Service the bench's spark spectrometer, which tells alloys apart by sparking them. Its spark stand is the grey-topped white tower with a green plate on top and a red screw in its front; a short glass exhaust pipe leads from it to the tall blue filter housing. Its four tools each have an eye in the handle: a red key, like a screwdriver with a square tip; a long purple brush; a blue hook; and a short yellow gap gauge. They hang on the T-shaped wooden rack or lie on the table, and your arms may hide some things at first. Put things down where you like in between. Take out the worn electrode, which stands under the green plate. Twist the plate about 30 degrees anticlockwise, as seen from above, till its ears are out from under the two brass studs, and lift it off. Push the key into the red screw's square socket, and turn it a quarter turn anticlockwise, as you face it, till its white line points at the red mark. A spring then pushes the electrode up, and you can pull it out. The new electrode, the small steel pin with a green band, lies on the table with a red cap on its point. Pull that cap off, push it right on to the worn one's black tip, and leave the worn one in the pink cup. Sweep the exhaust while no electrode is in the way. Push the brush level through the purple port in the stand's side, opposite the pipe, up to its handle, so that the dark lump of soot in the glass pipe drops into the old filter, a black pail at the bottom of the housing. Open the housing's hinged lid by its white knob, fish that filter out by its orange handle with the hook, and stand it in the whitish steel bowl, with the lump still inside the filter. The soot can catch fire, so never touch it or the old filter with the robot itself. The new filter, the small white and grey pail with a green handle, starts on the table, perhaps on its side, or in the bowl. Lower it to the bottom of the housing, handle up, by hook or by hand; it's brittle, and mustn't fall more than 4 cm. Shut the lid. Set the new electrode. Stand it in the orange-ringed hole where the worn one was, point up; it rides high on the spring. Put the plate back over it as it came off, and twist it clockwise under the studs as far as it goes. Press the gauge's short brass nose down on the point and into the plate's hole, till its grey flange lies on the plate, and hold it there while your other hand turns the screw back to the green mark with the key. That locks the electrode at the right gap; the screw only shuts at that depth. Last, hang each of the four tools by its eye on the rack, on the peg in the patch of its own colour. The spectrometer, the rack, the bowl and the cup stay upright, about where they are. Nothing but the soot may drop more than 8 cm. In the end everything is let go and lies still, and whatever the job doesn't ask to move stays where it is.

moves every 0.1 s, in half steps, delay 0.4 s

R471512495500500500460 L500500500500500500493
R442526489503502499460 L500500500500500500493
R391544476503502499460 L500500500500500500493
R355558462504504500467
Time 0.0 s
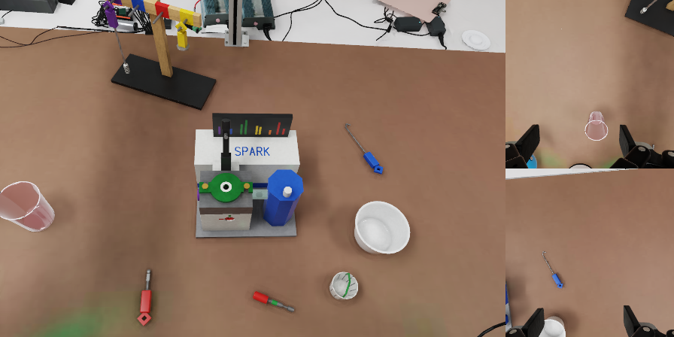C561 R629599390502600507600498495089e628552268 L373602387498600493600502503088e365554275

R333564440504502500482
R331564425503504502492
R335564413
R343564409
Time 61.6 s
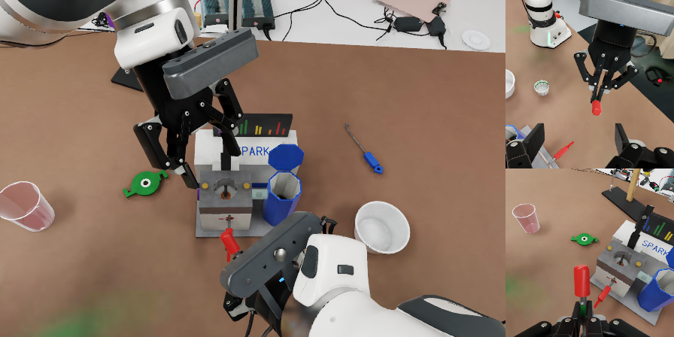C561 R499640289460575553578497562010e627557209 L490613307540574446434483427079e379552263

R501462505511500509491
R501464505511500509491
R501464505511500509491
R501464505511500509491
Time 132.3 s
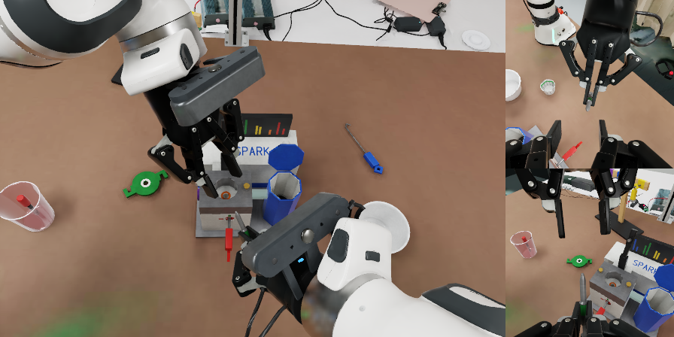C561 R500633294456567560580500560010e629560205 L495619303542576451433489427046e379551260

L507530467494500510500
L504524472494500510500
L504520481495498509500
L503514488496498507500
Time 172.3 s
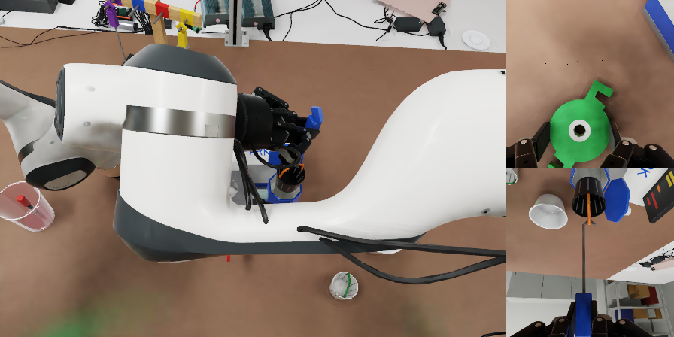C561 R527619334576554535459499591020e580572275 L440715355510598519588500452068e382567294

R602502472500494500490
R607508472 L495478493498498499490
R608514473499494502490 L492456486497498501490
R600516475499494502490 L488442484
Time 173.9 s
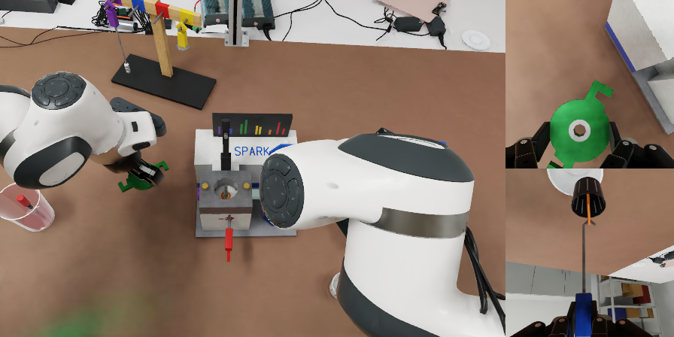C561 R574626324574552543449500586020e619549241 L445689346511598516588498453068e377554271

R531556486504500509490 L507428460507500504490
R531566486504498509490 L517422454505500503490
R523550488504500509490 L511436465505500503490
R516546493505500507490 L521436468505498503490
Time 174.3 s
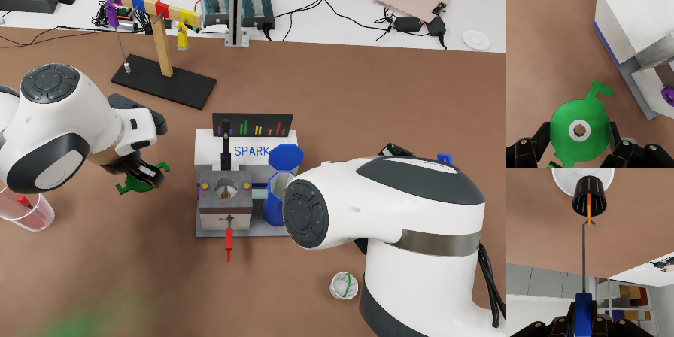C561 R580633323573552544447502585020e622549237 L448679340511598516588497453068e376551259

R506542497505500507490 L531436470505498503490
R502544501505500507490 L542434467503496502490
R498548503506502506490 L560442472504494500490
R497552505506502506490 L571450481506494501490
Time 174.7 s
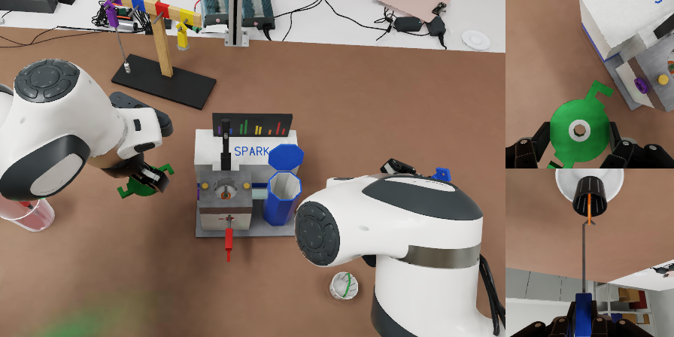C561 R584643322572553545446502584020e622549236 L452670333511598516588498452068e375550249

R494556506507502504490 L578460490505496503490
R492558509505500503490 L581478501504496505490
R492560509505500503490 L587494514
R492560509 L593510524501496503490
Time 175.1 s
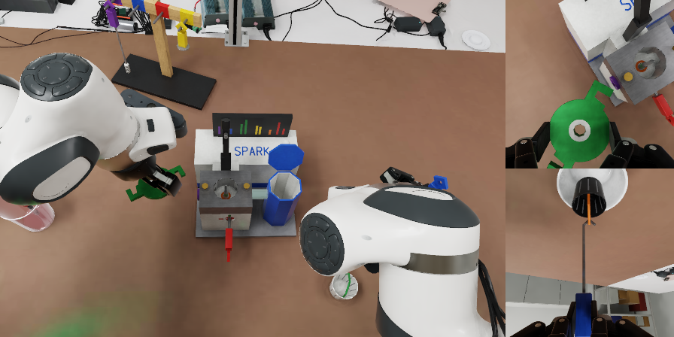C561 R585648321571554545446501584020e622549237 L460663329511598516587498451068e375550245

R493554508505502503490 L591526539
R493548508505502503490 L586538550
R493534508504502505490 L562532548
R493532508504502505490 L556532547497496498490
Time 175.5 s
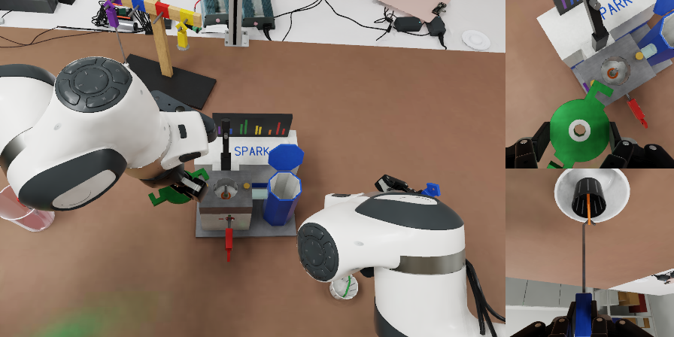C561 R585655321571554546445501584020e620549240 L473658325510598519587501450068e377550248

R493528508504502505490 L551528544
R495524509507502504490 L542518539
R497526510505502503490 L538516534503498499490e521522552
R497528510505502503490 L532514532e518520541
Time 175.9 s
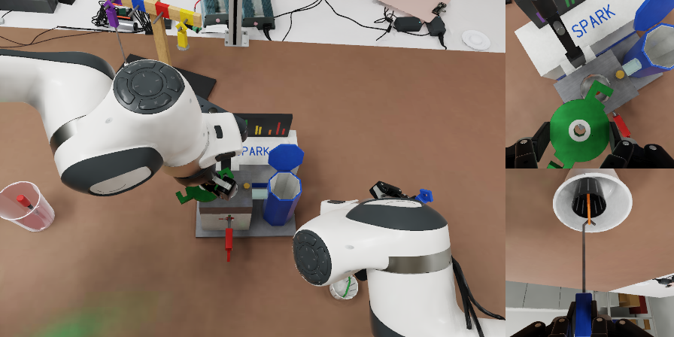C561 R585661321571553546446501584020e617549244 L483663328510598518587501450068e381553263

R495528509504502505490 L526514531505498499490
R495524509504502505490 L521508528505496499490
R497524510504502505490 L515504525505496499490
R497526510505502503490 L512498523505496499490
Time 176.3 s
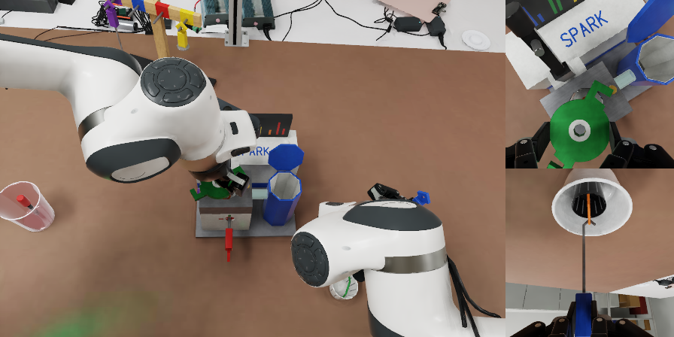C561 R585663321571553546446501584020e616550246 L489667332511598516586499449068e384556273

R498528508507502504490 L508496523507496500490
R502522504505504503490 L507496520507496500490
R505516499503504502490 L505496519507496500490
R504510500503504502490 L505496519505496499490
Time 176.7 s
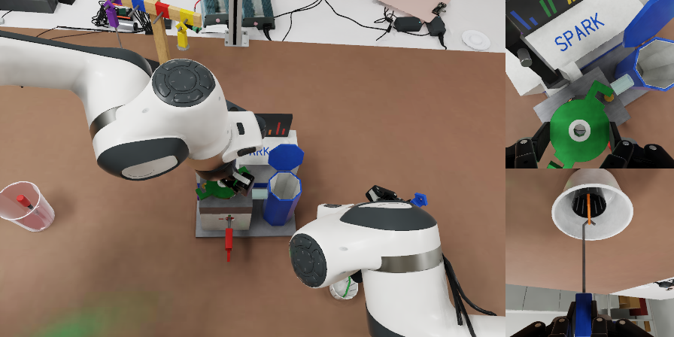C561 R585665321571554545446501584020e615550248 L491669333511598516586499449068e386558276

R502508501505504503490 L505496519505494499490
R502508501505504503490 L505496519505494499490
R502508501505504503490 L505496519505494499490
R502508501505504503490 L505496519505496499490
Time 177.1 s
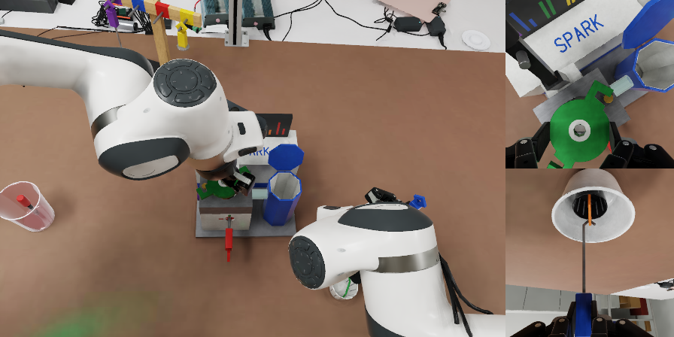C561 R585666321572553545446501584020e614550249 L491669333511598516586499449068e386558276

R502508501505504503490 L505496519505496499490
R502508501505504503490 L504496516505496499490
R501508503 L505498515
R499506502 L504498514
R496504502 L505498512
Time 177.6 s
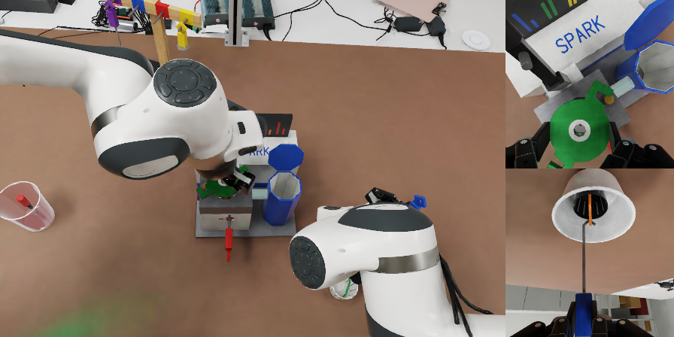C561 R586666321572553545446501584020e614550249 L491668334511598517586499449068e386558276

R496504502 L505498512
R496502502 L505498512
R496502502 L505498512
R496502502 L505498512
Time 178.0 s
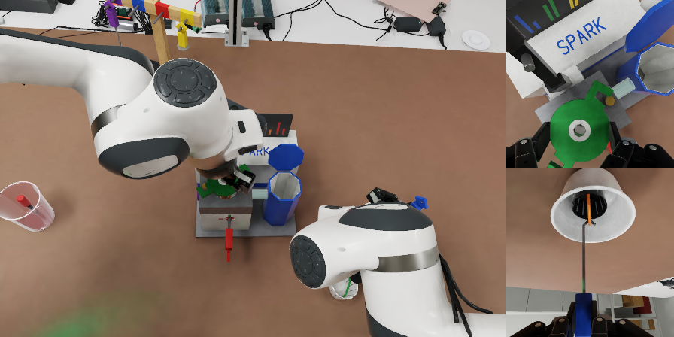C561 R586667321572553545448499585020e614550249 L491668334511598517587499450068e386558276

R496502502 L506498510
R496502502 L505500507
R496502502 L504500505
R498502503 L502500504
R498502503
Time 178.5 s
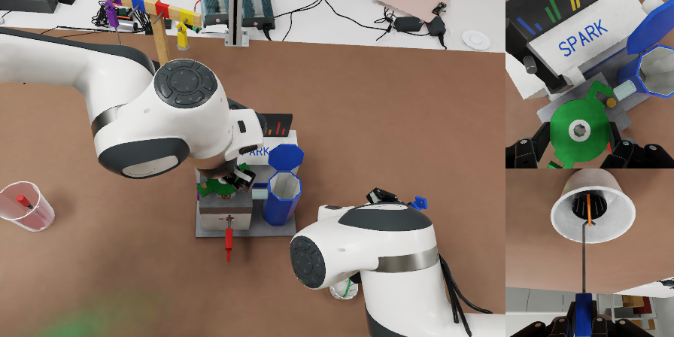C561 R586667320572553545448499585020e614550249 L491668335510598518587500451068e386558276

hold
hold
hold
hold
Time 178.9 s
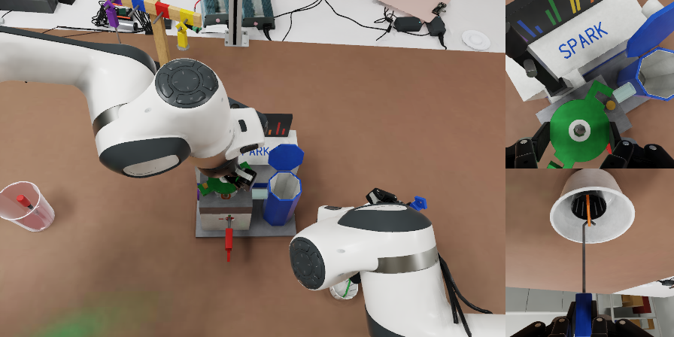C561 R586667321572553545447499585020e614550249 L492668335511598519587500451068e386558277

R501500487 L502516501
R507498472499502502490 L503532499
R510498462 L502540497
R515496453 L501544494
R519494451 L498540492
R519490451 L495534493499502502490
R519480460497504501490 L495522493
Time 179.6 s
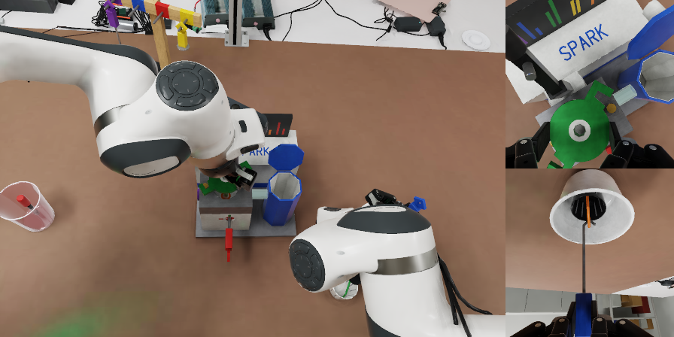C561 R586668320571553546447499585020e614550249 L492670336511597520587500451068e387559279

R519472467 L495510493
R518456473 L495502493
R517442475 L495498493
R516432477497504498490 L494498494
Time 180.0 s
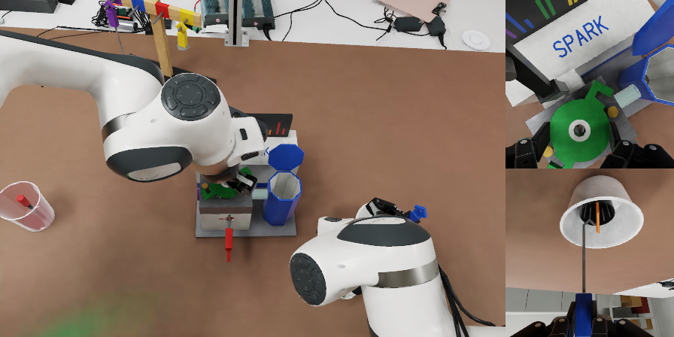C561 R586669316571553546446499584020e614550248 L493676336511598518587500450068e388561282

R514426476494504499490 L494498494
R511410477494504499490 L494498494
R510394476493502500490 L494498494
R492402454492490502490 L493498496
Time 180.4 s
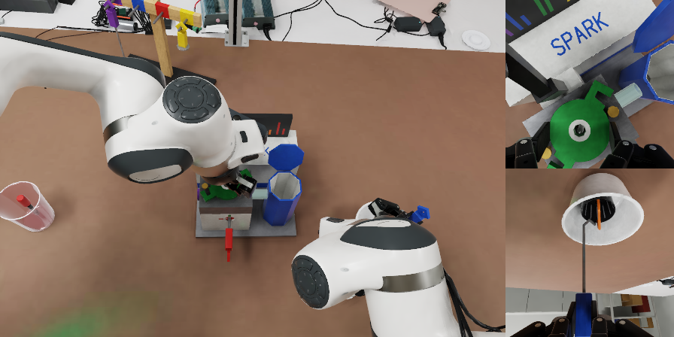C561 R586666316572552546447498585020e616550246 L493677336511598518587500450068e388561282

R475416432490478506490 L493498496
R470436420490472506490 L492498498
R468458407492468502490 L494496499
R473476403493466500490 L494494499
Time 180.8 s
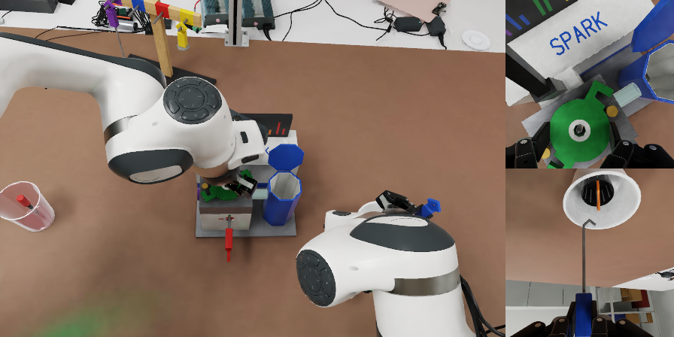C561 R586655315571552547446498584020e621549239 L493677335511598518587500450068e388561282

R475490404494466499490 L494494499
R474504413496466500490 L494494499
R476512426496468500490 L493494500
R481518438496472500490 L493494500
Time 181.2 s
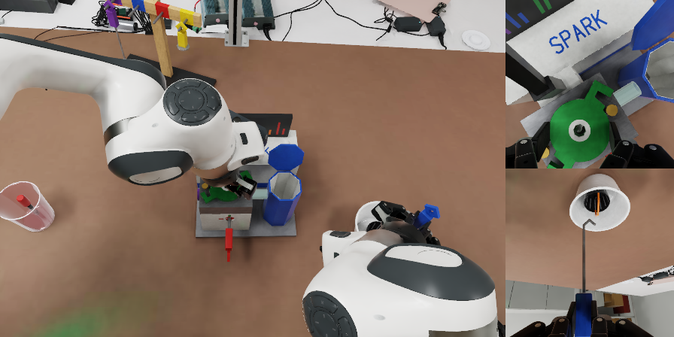C561 R577649306561555557433497574020e629550232 L493677335511598518587500450068e388561282

R488516449496478500490 L493494500
R493514457496484500490 L494494499
R502506469496490500490 L494494499
R503506474497492501490 L494494499
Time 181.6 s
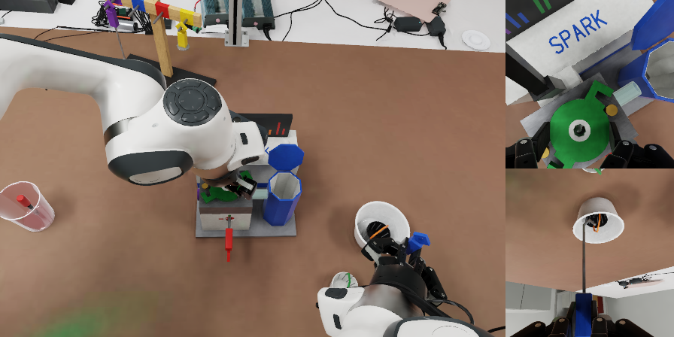C561 R571651295551554567421498561020e633551228 L493677335511598518587500450068e388561282

R505508475498494499490 L496494500
R505510475498494499490 L496496500
R502510476498492499490 L496496500
R502512476498492499490 L496498500
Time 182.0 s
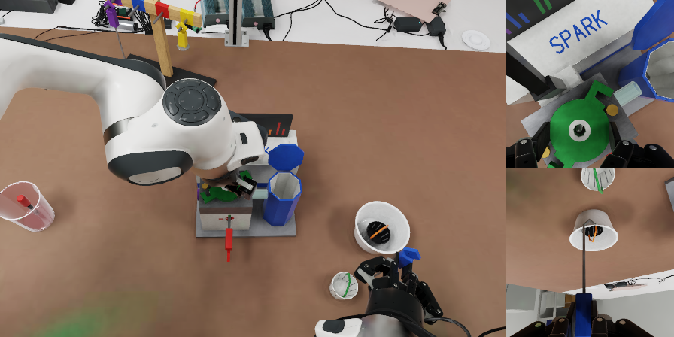C561 R568653291546553571417498555020e634551228 L493677335511598518587500450068e388561282

R501512478498494499490 L496498500
R504510481
R506508485
R507506488
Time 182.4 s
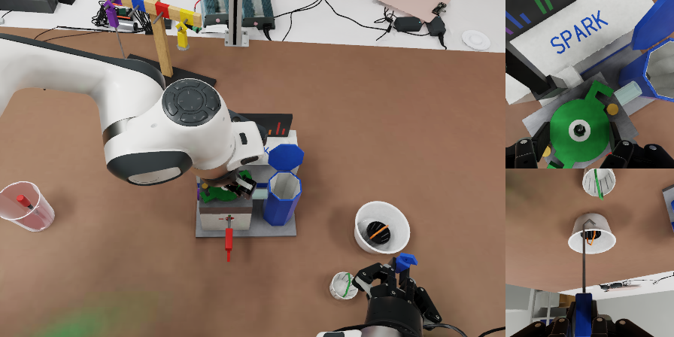C561 R567655289543553573414498551020e634551227 L492677335511598519587500450068e388561282

R509504489
R509504489
R509504489
R509504489
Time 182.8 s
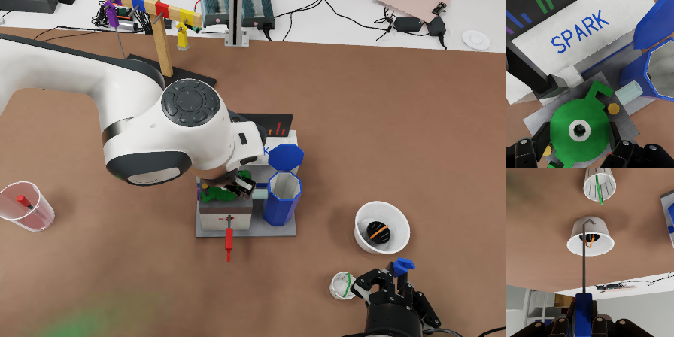C561 R566655288541553574413499549020e635551227 L492677335510598519587500450068e388561281

R509504489
R509504489
R508504491
R506500494
R504498500
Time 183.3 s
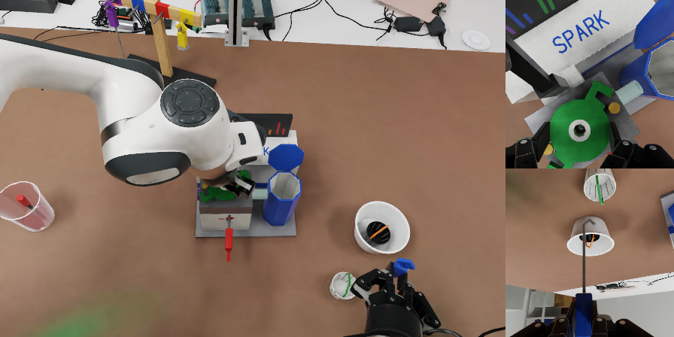C561 R566656288541553574413499549020e635551227 L492677335510598519587501450068e388560281

R503496502
R503496502
R503496502 L504506500
R503496502 L508510502
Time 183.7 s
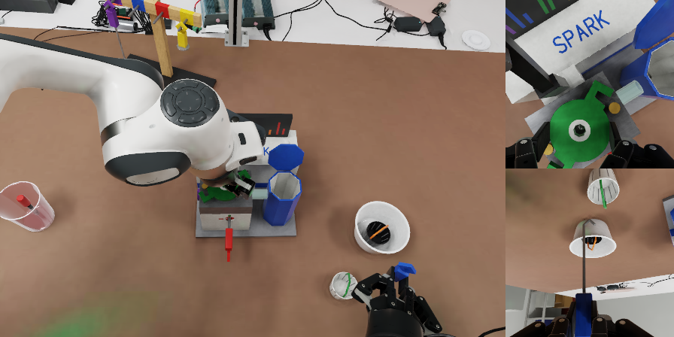C561 R567656286541553574413499549020e635551227 L492677335510598519587501450068e388560281

R503496502 L508518502
R503496502 L508524502
R502496504 L509524501
R501494503 L510526499
R500494500 L510530499
R500494500 L510534499
R500494500 L508534498
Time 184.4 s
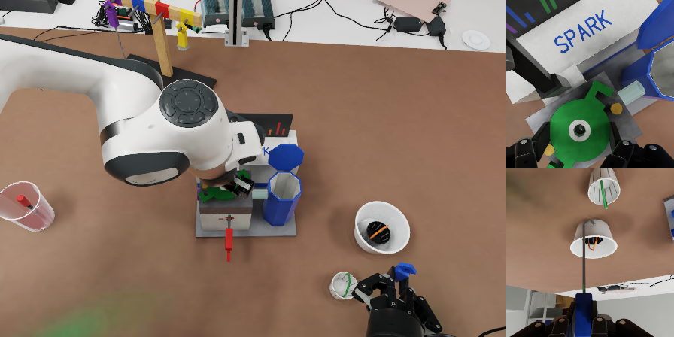C561 R567657286542553573413500550020e635551227 L491677335510598519587500451068e388560281

R500494500 L504532498
R500494500 L501530498
R500494500 L500528500
R500494500 L500526500
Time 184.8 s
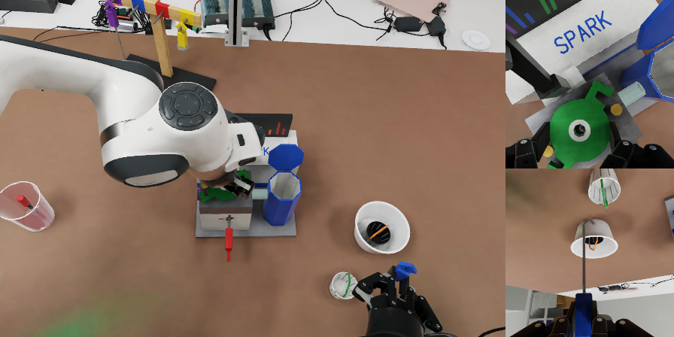C561 R567657287542554573413500550020e635551227 L492678335511597520587500451068e388561281

R500494500 L500526500
R500496500 L500526500
L500524500
L500524500
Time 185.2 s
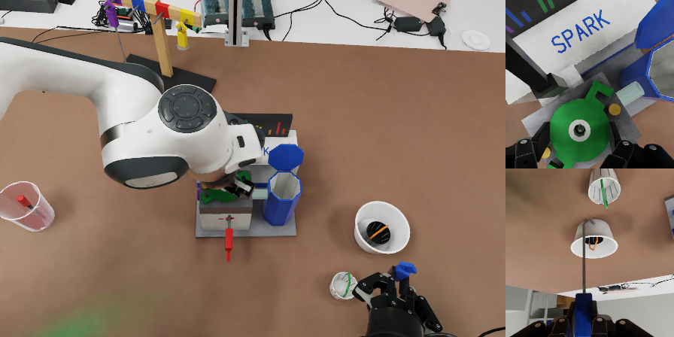C561 R567657287542554573413499550020e635551226 L492678335512597520587500451068e388561281

L500524500
L500524500
L500524500
L498516496496504502490
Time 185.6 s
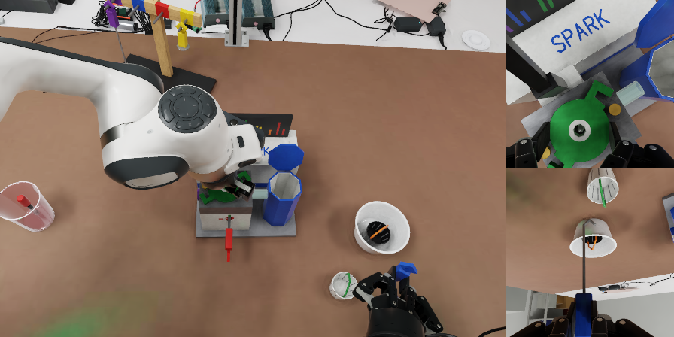C561 R567656287541554574413498550020e635551226 L492678335512597520587500451068e388561282

L497508494494508503490
L499512490494520503490
L501516487492534502490
L501516487491544499490
L504518486489548498490
L504518486489550498490
L504518486491550499490
L504516486491550499490
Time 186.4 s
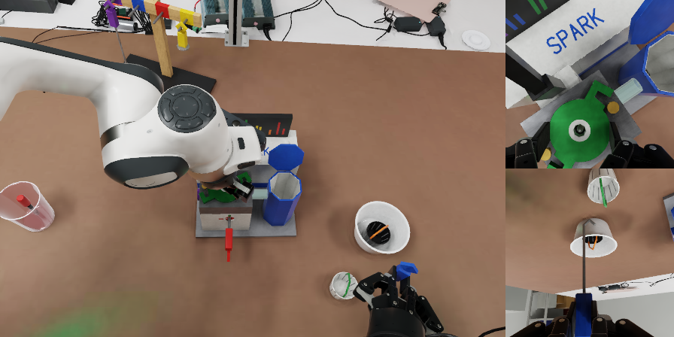C561 R567656287542553574413499550020e635551226 L492678335513597519581501441068e388561282

L505516487491550499490
L504516486489550498490
L504516486488550500490
L504516486488540500490
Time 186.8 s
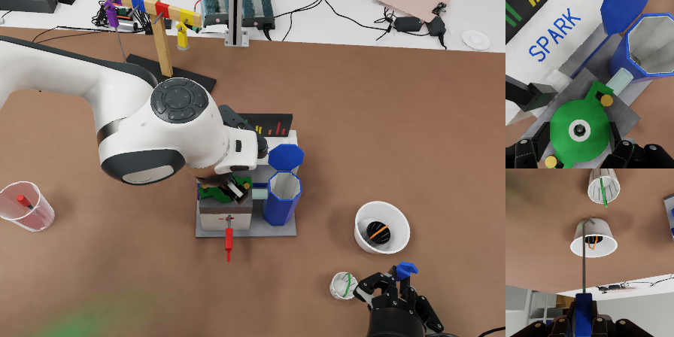C561 R567656287542553574413499550020e635551226 L492678335516597516568501426068e386561284

L501514487487530502490
L499510486491518504490
L498506487493510505490
L497506494495510504490
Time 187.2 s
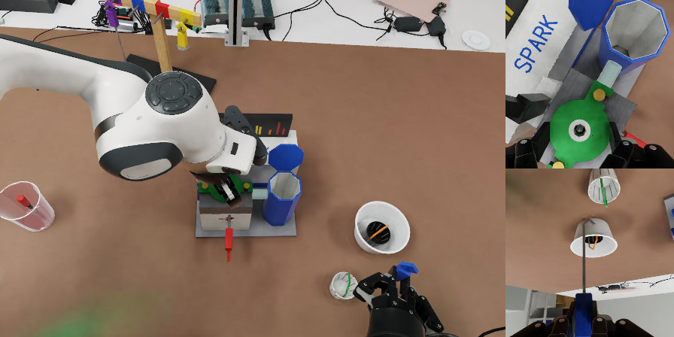C561 R567656287542553574413499550020e635551226 L492678335519597512551501414068e385562286

L498504499498512503490
L498504499498512503490
L498504499498512503490
L498504499498512503490
